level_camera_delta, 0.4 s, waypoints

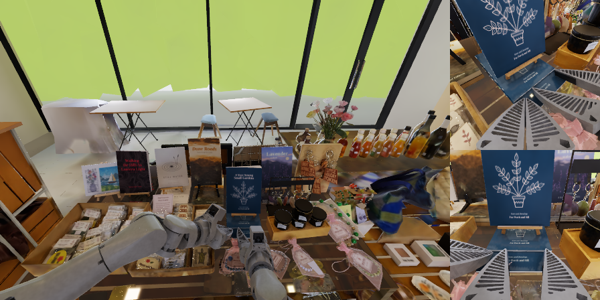R 96 654 477, -1 46 89, 100 0 2, 70. L 18 653 475, 47 70 53, 75 0 -66, 0. Base. Camera 675, 0 50 87, 100 0 0

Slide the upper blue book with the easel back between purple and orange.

R497498509499500500501 L498503498499500501500 B500500500
